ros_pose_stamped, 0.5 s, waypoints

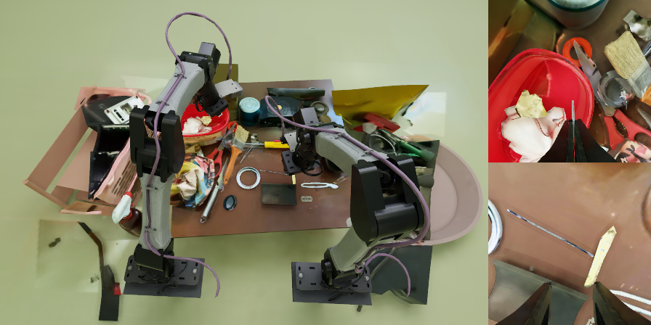R 309 -126 70, 14 18 -97, 34 -93 -12, 29. L 477 115 128, 19 -17 -97, -79 -61 -5, 1. Camera -107 9 850, 48 1 -87, 4 -100 0
right_pose: {position: {x: 0.3088, y: -0.1256, z: 0.0703}, orientation: {x: -0.979, y: -0.166, z: -0.085, w: 0.078}}
right_gripper: {position: 0.0289}
left_pose: {position: {x: 0.4770, y: 0.1147, z: 0.1281}, orientation: {x: 0.888, y: -0.443, z: 0.122, w: 0.033}}
left_gripper: {position: 0.0007}

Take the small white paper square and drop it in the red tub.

right_pose: {position: {x: 0.3115, y: -0.1458, z: 0.0313}, orientation: {x: -0.995, y: -0.001, z: -0.103, w: 0.006}}
right_gripper: {position: 0.0296}
left_pose: {position: {x: 0.4826, y: 0.1299, z: 0.1206}, orientation: {x: 0.861, y: -0.498, z: 0.100, w: -0.037}}
left_gripper: {position: 0.0000}
